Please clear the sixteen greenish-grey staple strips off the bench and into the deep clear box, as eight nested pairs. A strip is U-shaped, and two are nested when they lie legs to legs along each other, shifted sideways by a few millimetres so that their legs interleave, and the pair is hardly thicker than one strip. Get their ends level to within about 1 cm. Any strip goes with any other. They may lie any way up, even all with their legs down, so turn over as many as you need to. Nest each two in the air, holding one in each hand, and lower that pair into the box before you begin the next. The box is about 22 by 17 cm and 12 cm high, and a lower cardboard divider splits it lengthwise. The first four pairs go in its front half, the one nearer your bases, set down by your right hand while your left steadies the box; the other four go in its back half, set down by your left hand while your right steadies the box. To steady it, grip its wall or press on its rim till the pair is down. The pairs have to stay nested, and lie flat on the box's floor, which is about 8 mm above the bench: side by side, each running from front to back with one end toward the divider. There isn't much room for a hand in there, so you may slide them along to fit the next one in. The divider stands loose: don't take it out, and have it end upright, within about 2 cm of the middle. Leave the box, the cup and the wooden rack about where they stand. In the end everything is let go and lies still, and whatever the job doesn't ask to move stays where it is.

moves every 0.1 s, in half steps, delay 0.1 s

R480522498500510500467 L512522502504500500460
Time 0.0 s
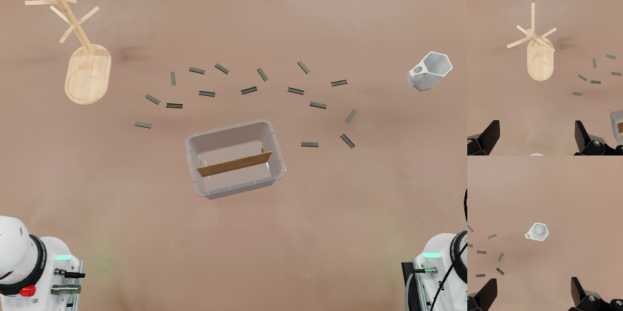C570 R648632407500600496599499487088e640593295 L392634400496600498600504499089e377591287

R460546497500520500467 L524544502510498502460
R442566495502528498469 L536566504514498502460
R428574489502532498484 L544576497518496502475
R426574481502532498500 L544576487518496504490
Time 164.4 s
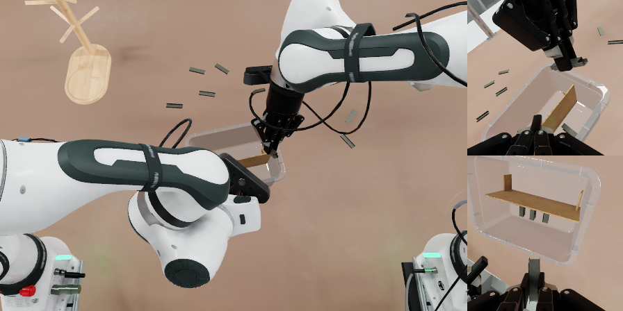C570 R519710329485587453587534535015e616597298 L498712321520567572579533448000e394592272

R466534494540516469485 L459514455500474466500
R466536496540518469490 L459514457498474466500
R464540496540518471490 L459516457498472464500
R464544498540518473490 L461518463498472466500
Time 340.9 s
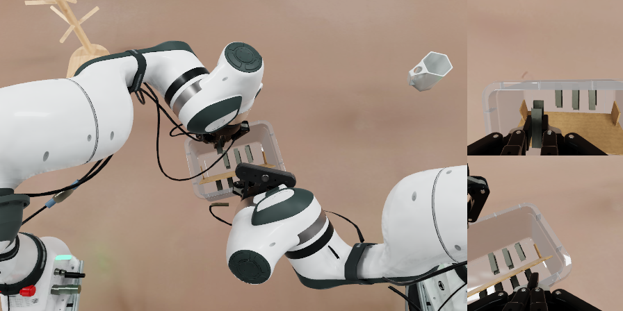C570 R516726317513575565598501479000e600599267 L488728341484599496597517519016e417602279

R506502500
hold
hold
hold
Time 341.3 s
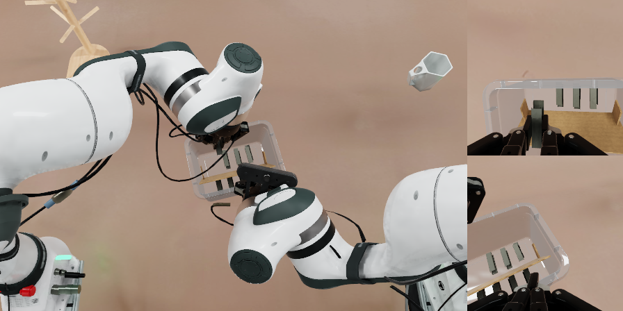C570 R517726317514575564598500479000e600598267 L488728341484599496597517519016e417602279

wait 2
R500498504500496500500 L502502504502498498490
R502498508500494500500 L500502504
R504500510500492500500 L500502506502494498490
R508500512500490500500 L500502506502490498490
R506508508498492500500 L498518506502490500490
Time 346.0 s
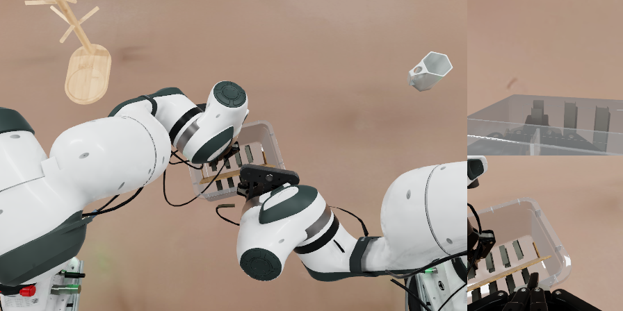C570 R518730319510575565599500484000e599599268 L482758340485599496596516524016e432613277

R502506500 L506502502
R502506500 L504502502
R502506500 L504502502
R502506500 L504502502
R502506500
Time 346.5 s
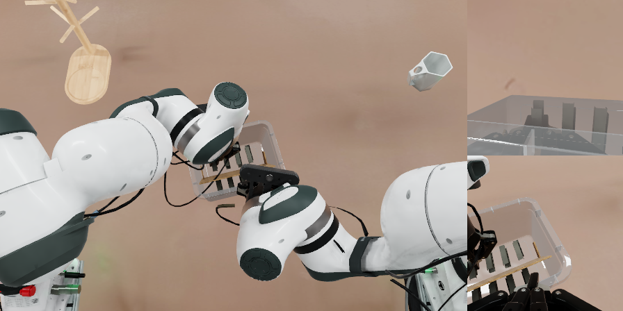C570 R518730319510575565599500484000e599599268 L483758340485599496596515524016e432614277

R502506500 L500502500498500502514
R502506500
R502506500 L496502498
R502506500 L496504498498500502496
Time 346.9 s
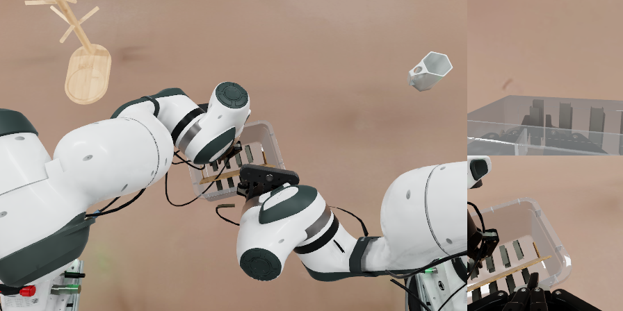C570 R518730319510575565599500484000e599599268 L484758340485599497596515524026e432614277

R502506500 L494504498498500502489
R502506500 L494504498498500502490
R502506500 L492504498
R502506500 L492502498
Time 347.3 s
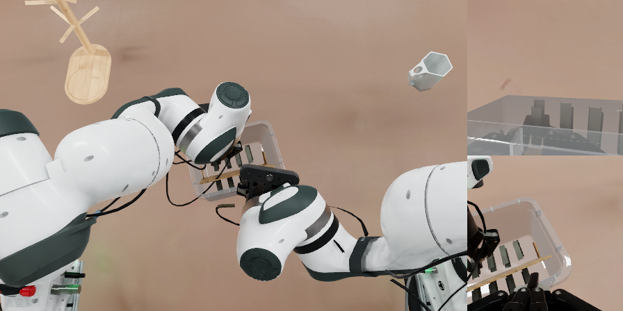C570 R518730319510575565599500484000e599599268 L484758340485599497596515524019e433614277

R502506500 L492502498
R502506500 L492502498
R502506500 L492502498
R502506500 L492502498
R502506500 L492502498
R502478494 L498462500
R502450488 L504422500
R512426478500500500540 L510382504
R522404470498500500540 L514348506
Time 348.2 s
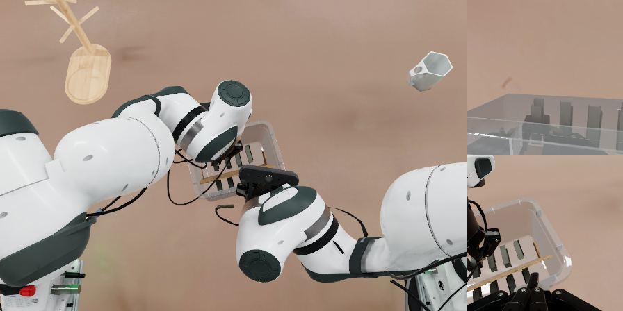C570 R518729318510575566599500484000e600599268 L485756340485599495596516523019e432614276

R540402465496500500540 L510338502
R555408461494500500540 L504344498
R565424461494498498534 L498364496e430444487
R577442457492498498522 L494376492502496502540e434450485
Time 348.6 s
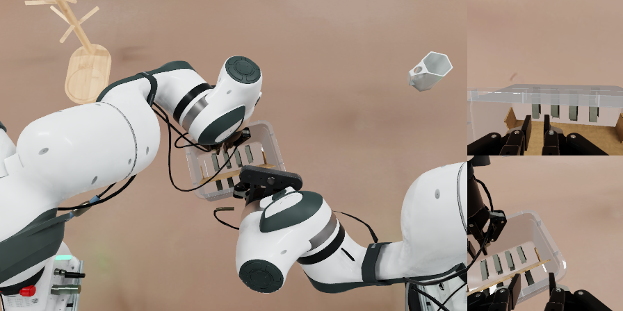C570 R519719315510573567599502483044e606596269 L489738342486599495596515522019e426608275

R583452455492498498510 L492380488504498502540
R581460457494498498500 L492390486504498504540
R585462457494498498500 L490394466504496504529
R587464457 L485400450502496504517
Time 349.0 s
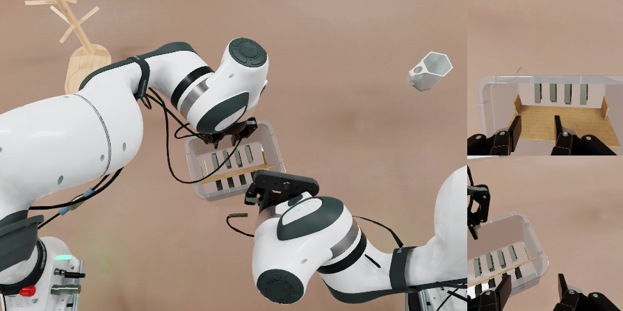C570 R526715310511574567599501483060e615593271 L492724340486599495596515522050e420603273

R583468459 L483410444502496502505
R585468459 L479426430
R583468459 L473444422
R581470461 L467458420
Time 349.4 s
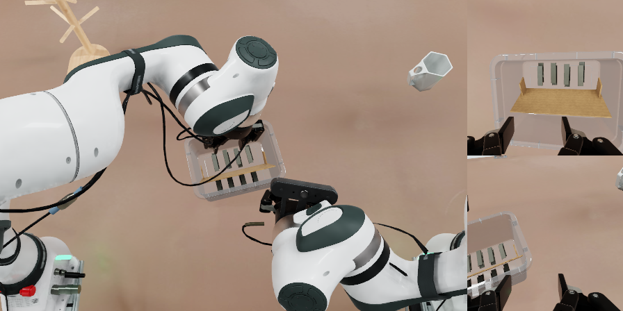C570 R534712306511574567599500484060e622591273 L494714332486599495596515522060e414600272

R568474467494500502500 L463470437
R562476469494500502500 L463474445
R558478473494500500500 L463478455
R556480475494500500500 L465478460
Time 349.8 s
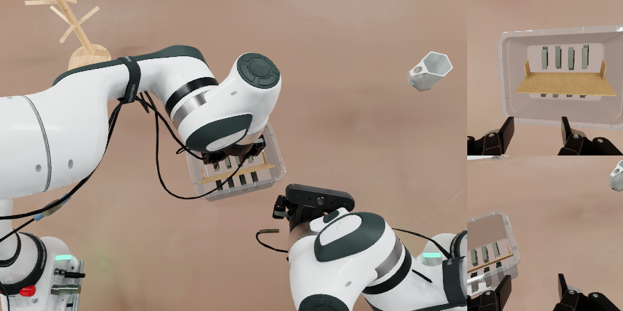C570 R539711303510574567599501484060e628590275 L494712322485599495596516522060e409597271

R552480475494500500500 L467478464
R550482475492502500500 L468478468
R548482477492502500500 L470480472
R546484477492502500500 L470480476
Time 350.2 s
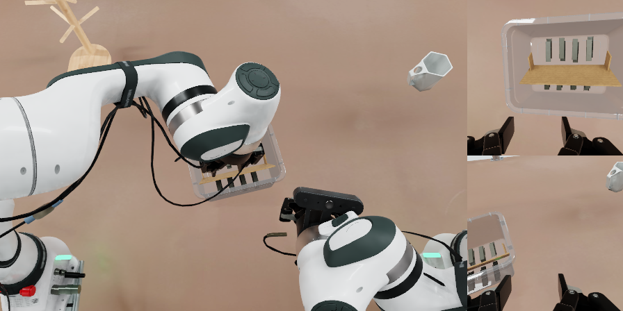C570 R542710301510573567599501485060e632590276 L494711317485599495596516522060e406596271

R546484477492502500500 L472482476
R546484477492502500500 L472482478
R544484477492502498500 L472482480
R540486481494500498500 L472482486
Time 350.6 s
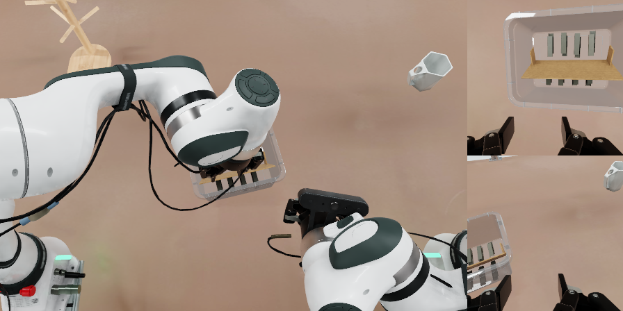C570 R544709300510574567599501484060e634589276 L493711314485599494596516522060e404595271

R536486482494500498500 L474482492
R534488482492500498500 L474482496
R532488484492502500500 L474484498
R532488484492502500500 L474484498
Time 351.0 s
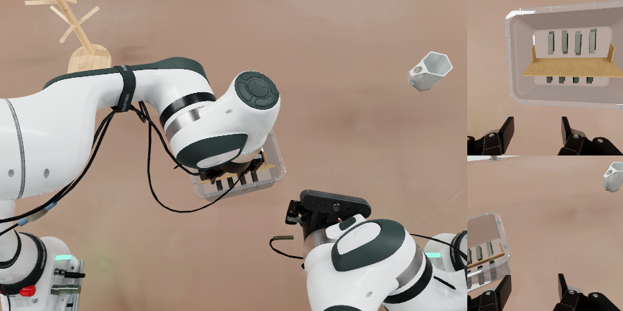C570 R545709300510573567599501484060e635589277 L493711313485599494596516522060e403595272

R526486486494500500500 L474484498
R518486490 L478482496
R508488494 L486482496
R500492500 L494482496
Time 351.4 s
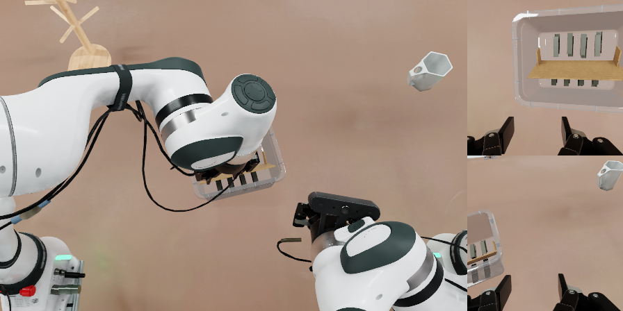C570 R549708298511574566599500483060e638589278 L490710313483599496596517524060e401594273

R496496502 L500488500
R494500504 L504494502
R494504502 L506502504
R494504502 L506506504
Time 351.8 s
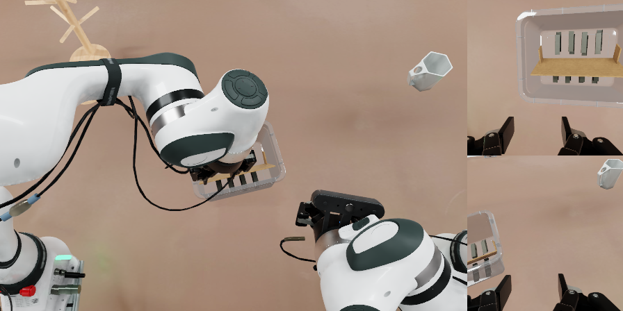C570 R550707298510575565599501484060e641590279 L489708312485599494596516523060e397593274

R494504500 L506506506
R494504500 L506506506
R494504500 L506506506
R494504500 L506506506
R494504500 L504506506
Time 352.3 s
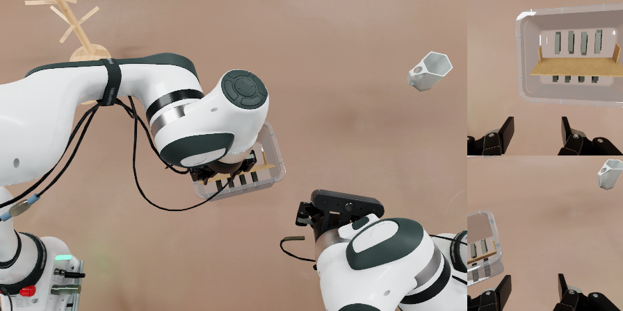C570 R550707298510575565599500484060e641590279 L489708312486599495596515523060e397593274

R494504500 L504506506
R494504500 L504504504
R494504500 L504500504
R494502500 L504498502
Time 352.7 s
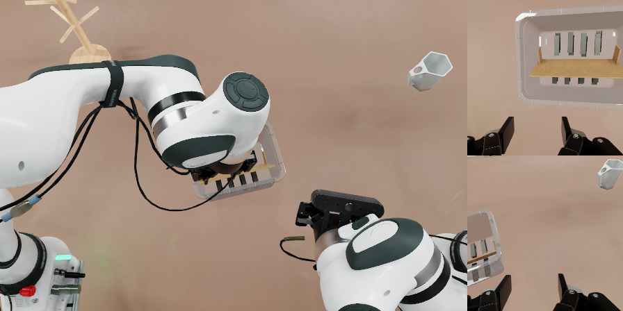C570 R550707298510575565599500484060e641590279 L489709312485599496596516523060e398593274

R494502500 L504494502
L504494500
L502496500
hold
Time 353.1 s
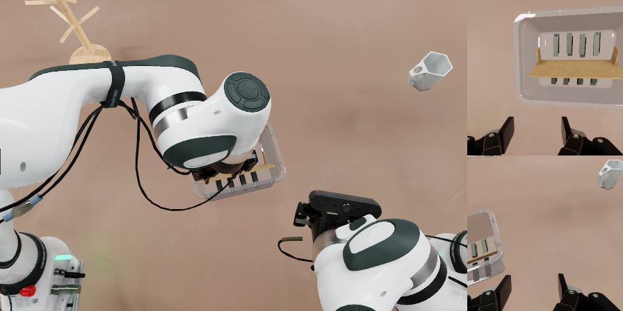C570 R549708298510575565599500484060e639590279 L490709312485599496596515523060e398593274

hold
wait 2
L464472506500494502500
L432444513500488502500
L402416517500484500500
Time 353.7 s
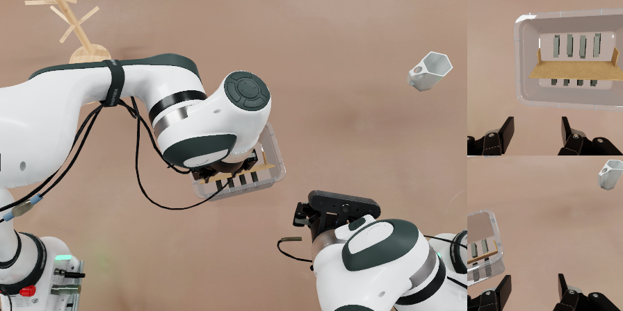C570 R549708298511575565599500484060e639590279 L489708314484599497595516525060e397593275

L384394510496482496500
L374388502492482492500
L368390498490482490500
L368396498492482490500e289526577
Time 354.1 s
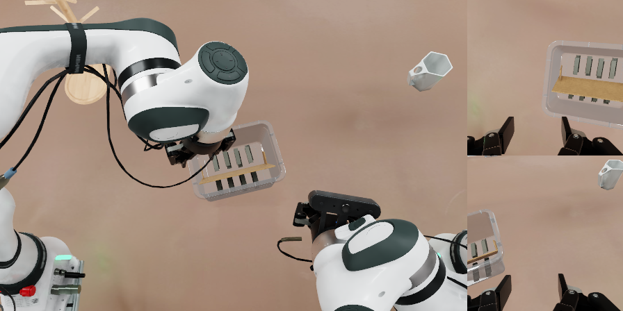C570 R549708298511575565599500484060e639590279 L476695319481598497592519534060e381591282

L370400498494482490500e301538561
L374402498498482490500
L376404500500484492500
L408434497502490492500
